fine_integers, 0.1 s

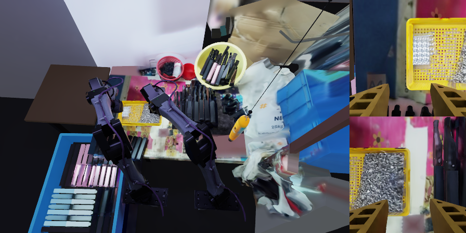R 424 133 128, 48 3 -88, 8 -100 1, 44. L 406 374 124, 32 1 -95, 7 -100 1, 44. Camera -86 27 1003, 47 3 -88, 6 -100 0
42416,13334,12810,-30348,-1299,-7728,4431,40553,37430,12363,-30956,-1056,-5158,4368

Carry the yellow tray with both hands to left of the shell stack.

42604,13412,12345,-30358,-1388,-7746,4535,40657,37505,12558,-30863,-1040,-5277,4460
